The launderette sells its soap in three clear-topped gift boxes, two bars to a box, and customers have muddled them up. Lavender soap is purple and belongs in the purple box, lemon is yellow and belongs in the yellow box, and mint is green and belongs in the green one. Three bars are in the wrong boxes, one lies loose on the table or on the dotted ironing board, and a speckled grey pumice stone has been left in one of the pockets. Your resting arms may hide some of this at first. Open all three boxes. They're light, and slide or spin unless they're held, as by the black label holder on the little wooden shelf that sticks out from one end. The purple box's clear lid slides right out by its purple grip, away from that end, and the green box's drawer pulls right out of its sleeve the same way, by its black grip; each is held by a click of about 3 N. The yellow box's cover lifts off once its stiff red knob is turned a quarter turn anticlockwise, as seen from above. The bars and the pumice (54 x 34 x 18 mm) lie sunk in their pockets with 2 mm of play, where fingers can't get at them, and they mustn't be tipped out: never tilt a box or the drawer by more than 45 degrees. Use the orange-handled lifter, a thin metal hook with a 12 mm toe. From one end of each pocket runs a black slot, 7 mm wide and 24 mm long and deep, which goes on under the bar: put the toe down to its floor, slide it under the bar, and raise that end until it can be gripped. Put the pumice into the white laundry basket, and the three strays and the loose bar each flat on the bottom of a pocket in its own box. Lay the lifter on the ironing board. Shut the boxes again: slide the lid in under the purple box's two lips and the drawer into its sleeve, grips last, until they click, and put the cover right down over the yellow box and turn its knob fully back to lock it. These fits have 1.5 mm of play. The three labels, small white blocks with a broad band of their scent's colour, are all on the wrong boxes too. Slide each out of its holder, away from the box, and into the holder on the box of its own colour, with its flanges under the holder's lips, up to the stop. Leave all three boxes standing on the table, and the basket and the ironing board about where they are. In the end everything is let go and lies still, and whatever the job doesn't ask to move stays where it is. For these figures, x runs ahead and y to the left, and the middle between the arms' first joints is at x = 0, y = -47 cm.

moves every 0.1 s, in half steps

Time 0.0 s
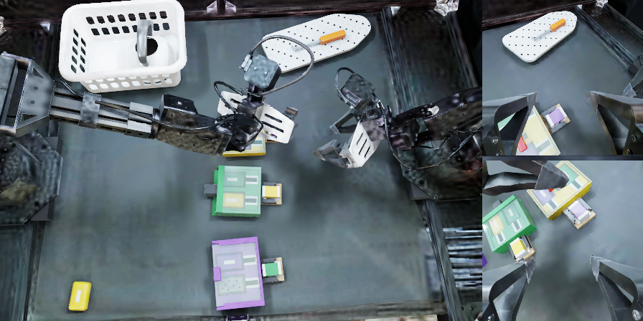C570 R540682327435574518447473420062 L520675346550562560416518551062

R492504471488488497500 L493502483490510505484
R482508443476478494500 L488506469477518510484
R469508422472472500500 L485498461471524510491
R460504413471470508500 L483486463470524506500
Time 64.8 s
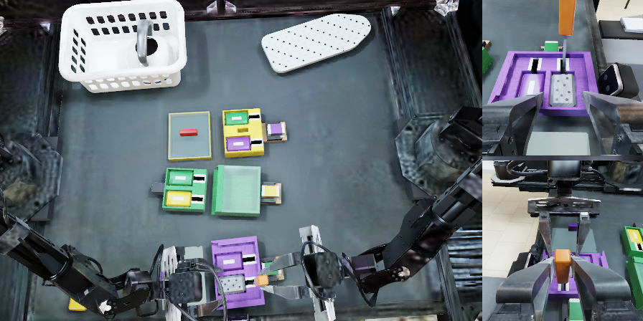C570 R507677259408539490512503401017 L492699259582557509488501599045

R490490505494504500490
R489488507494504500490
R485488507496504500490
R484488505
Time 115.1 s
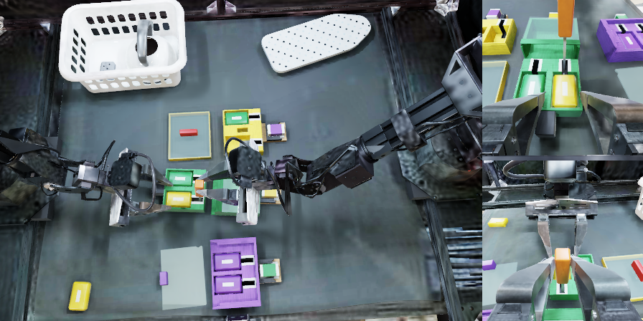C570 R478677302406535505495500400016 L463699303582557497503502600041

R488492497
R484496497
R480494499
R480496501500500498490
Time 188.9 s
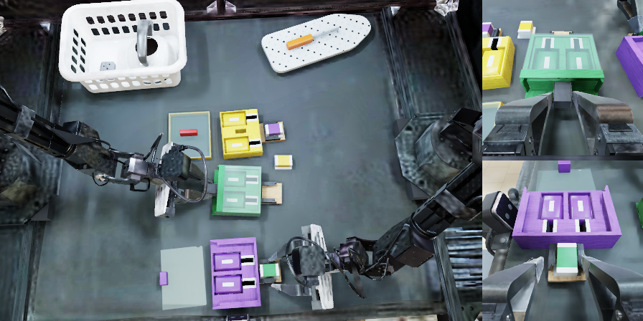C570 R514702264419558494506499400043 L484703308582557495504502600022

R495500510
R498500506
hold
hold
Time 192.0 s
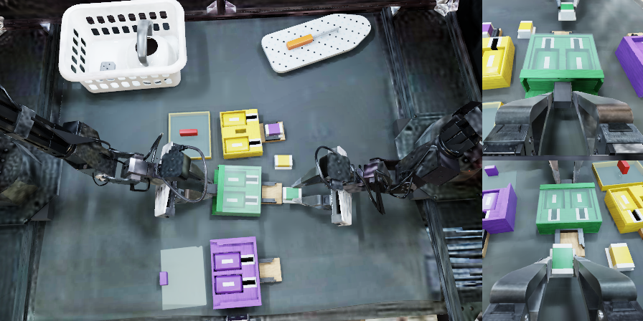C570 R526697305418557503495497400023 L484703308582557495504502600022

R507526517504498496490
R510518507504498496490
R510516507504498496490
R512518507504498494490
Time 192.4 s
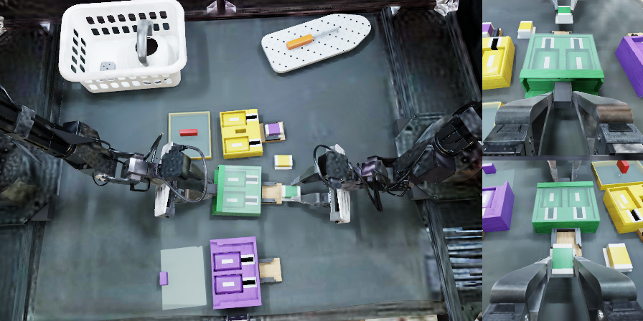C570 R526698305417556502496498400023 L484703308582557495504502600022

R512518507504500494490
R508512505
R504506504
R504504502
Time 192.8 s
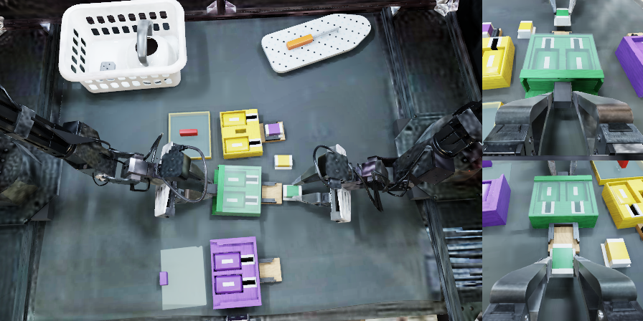C570 R527699306418558503496499400023 L484703308582557495504502600022

R502504500
hold
hold
hold
R494502502
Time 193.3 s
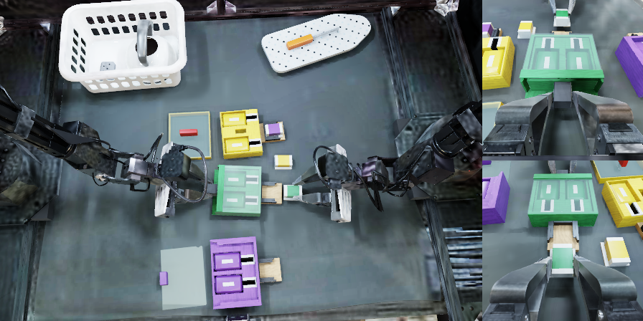C570 R527700306419558503496500400023 L484703308582557495504502600022

R486504501
R480504501
R478504498
R484502497
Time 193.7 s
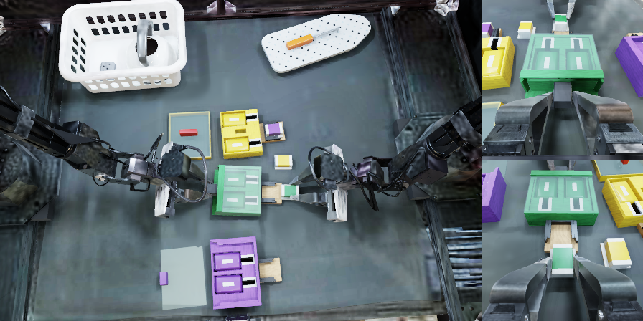C570 R526702307419559503496501400023 L484703308582557495504502600022

R486496495
R490496497
R490496497
R492496497
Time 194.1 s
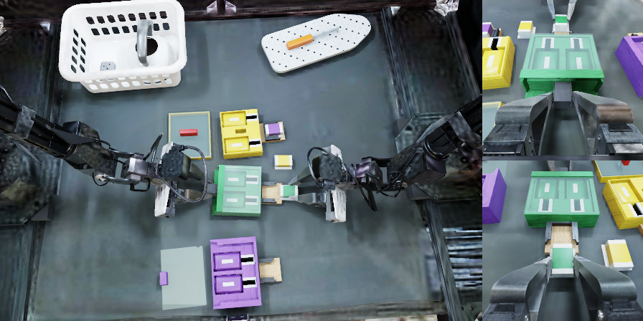C570 R525702307419559503496501400023 L484703308582557495504502600022

R492496497
R494496498
R496496498
hold
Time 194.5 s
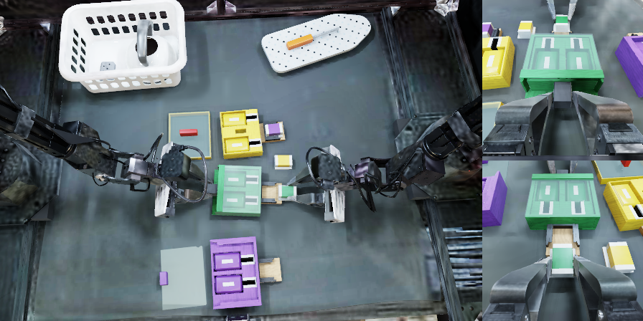C570 R524701306419558503496500400023 L484703308582557495504502600022

hold
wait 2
R494500500
R490500501
R490500501
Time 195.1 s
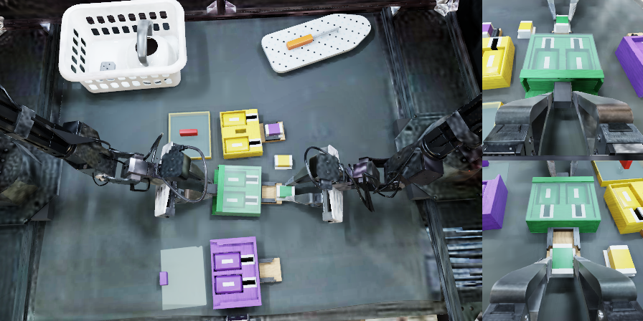C570 R523701306419558503496500400023 L484703308582557495504502600022

R490504501
R488504501
R490504503
R488502503
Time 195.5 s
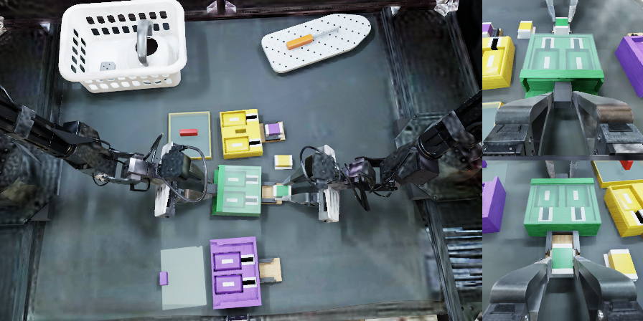C570 R521701307419558503496499400023 L484703308582557495504502600022

R486502501
R484500501
R484500501
R484500501
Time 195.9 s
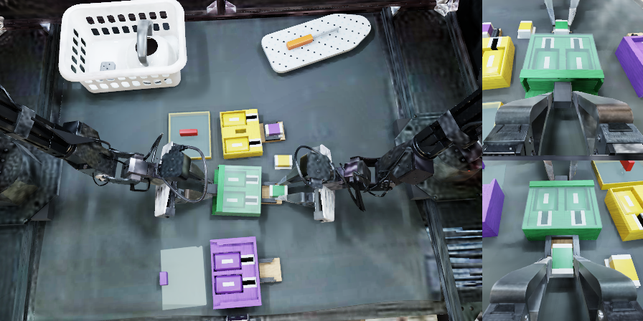C570 R519702307419559503495499400023 L484703308582557495504502600022

R484500501
R484500501
R484502499
R486502501
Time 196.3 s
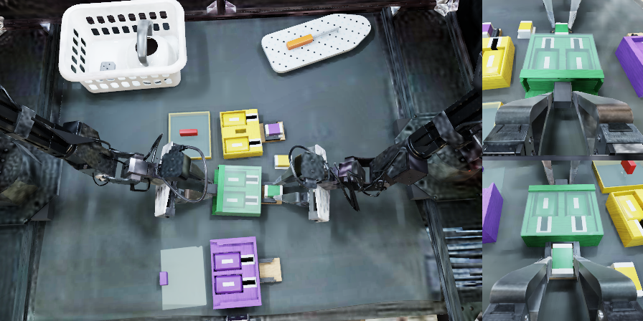C570 R517702307419558503495499400023 L484703308582557495504502600022

R484500501
R484500501
R486500501
R488498499
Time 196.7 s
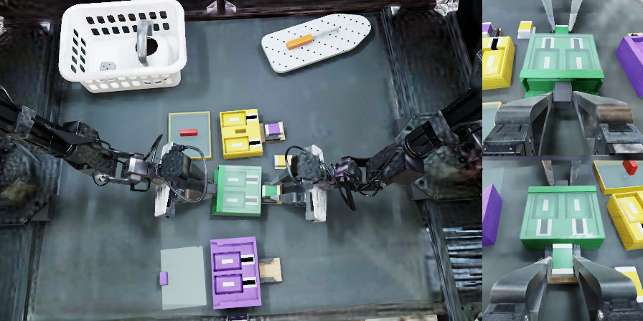C570 R515702307419559503496499400023 L484703308582557495504502600022

R500500500
R500500500
R500498498
hold
R500498500500500500516 L500500500500500500514
R500498500500500500516 L500500500500500500512
R500498500500500500513 L498502500500500500509
hold
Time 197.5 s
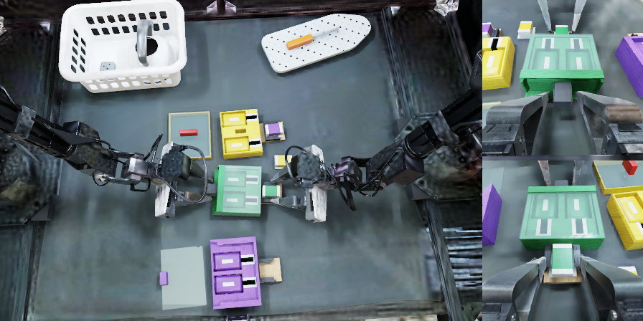C570 R515702307419559503495499400038 L484703308582557495504502600032

hold
hold
hold
R505468482500498502524 L485470487498498498514
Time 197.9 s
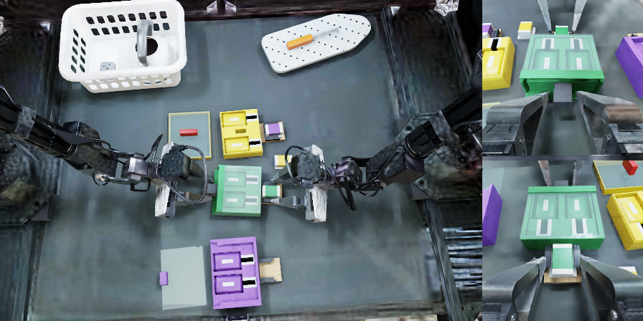C570 R515702307419559503496499400038 L484703308582557495504502600032

R512442467500498504524 L470442474498496498514
R511450423498490506513 L451444432498496496507
R506474388498486506500 L437466401496496494500
R501492370498484504500 L430486385498496496500
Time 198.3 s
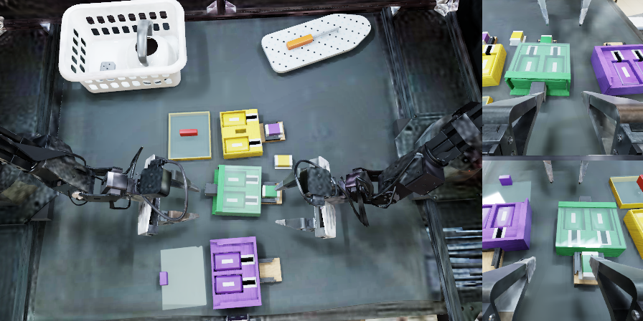C570 R517693294417556498501499400061 L477695296584554497502502600045

R497500367500486504500 L432490387
R495506369500492504500 L431492391500494498500
R495512371500494504500 L431494395500492500500
R493532405 L437494393498484504500
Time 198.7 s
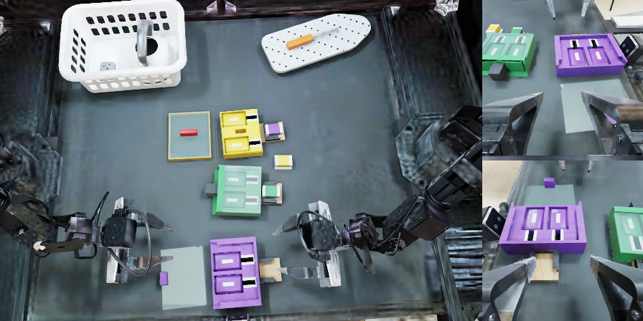C570 R516694271416554493507499400061 L465693275585553500499501600045

R490548439 L443498394495476508500
R490538475 L463524423497480508500
R495520490 L483546453498486506500
R499506492 L499536484500492504500
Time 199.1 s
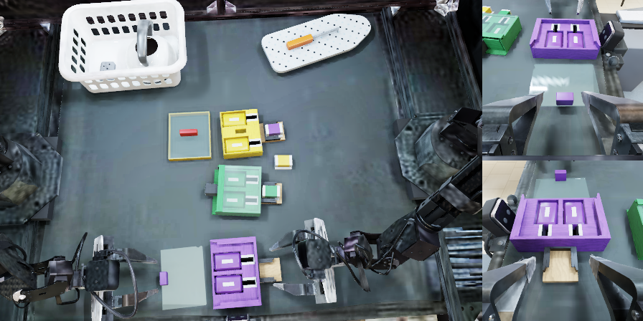C570 R514699267416554494507499400061 L459698263582557508490501599045

R500504494 L500516494
R500502494 L500502496
R500502494 L500500496
R502502496
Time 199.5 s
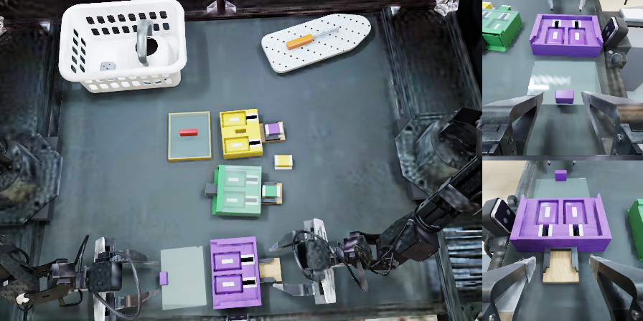C570 R514699267416554494507499400061 L459699263582557509488501599045

R502502496
hold
hold
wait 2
R496514500 L506514498
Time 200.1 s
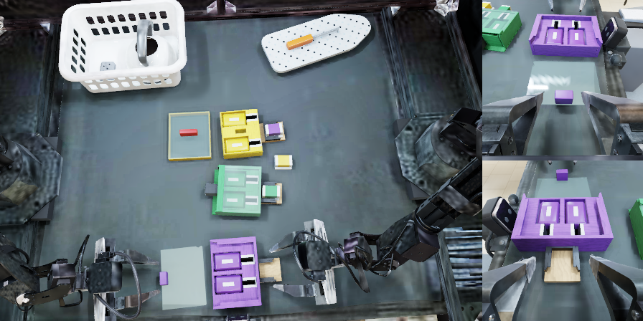C570 R514700266416554493508499400061 L460699262582557508489502599045

R490526497 L512526499
R486528497 L514528499
R484526501 L516526503
R488516505 L514516507
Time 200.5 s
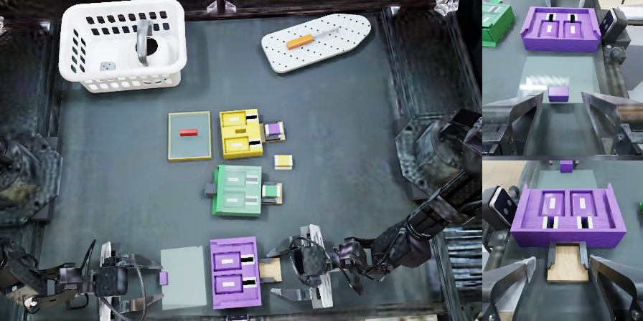C570 R513705264416554492509499400061 L461703261582557507490502599045

R491506509 L507508509
R491498507 L506502506
R493498510 L504500506
R493498510 L504500506
